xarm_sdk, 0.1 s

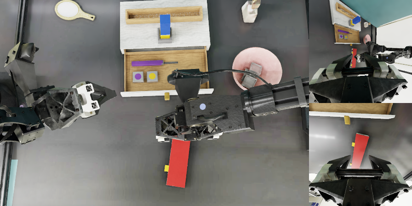R -60 -58 68, -2 2 -100, 8 -100 -2, 65. L -16 117 243, 42 -64 -64, 2 -70 72, 41. Camera -164 -9 804, 23 4 -97, 3 -100 -4
right.set_servo_cartesian([-59.6, -58.1, 67.9, -178.7, 0.8, 4.7])
right.set_gripper_position(838)
left.set_servo_cartesian([-15.6, 116.9, 242.6, 131.8, -16.3, 19.2])
left.set_gripper_position(531)

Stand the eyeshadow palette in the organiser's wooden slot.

right.set_servo_cartesian([-56.9, -53.9, 65.4, -179.8, 0.7, -3.6])
right.set_gripper_position(850)
left.set_servo_cartesian([-15.4, 116.8, 240.1, 132.2, -17.0, 18.9])
left.set_gripper_position(544)
